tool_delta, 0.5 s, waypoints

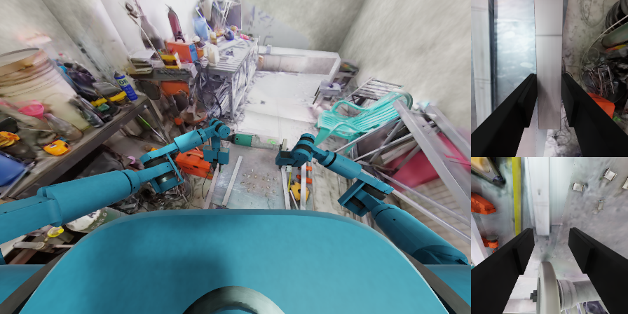R 295 686 425, 1 99 17, -100 -1 10, 42. L -113 703 421, -5 97 -25, -98 0 17, 26. Base. Camera 755, 0 81 59, 100 0 0

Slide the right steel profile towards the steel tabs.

R493493501500500500499 L499499499500500500474 B500500500
